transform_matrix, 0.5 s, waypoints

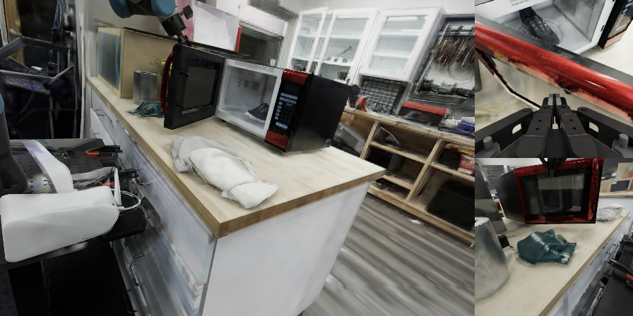R 585 200 253, 57 -29 -77, -44 -90 1, 1. Camera 130 -659 267, 62 69 -37, 78 -60 19
matrix: 0.688 -0.444 0.574 0.585 -0.335 -0.896 -0.291 0.200 0.644 0.008 -0.765 0.253; gripper: 0.001

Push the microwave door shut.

matrix: 0.723 -0.333 0.605 0.605 -0.250 -0.943 -0.220 0.164 0.644 0.008 -0.765 0.253; gripper: 0.000
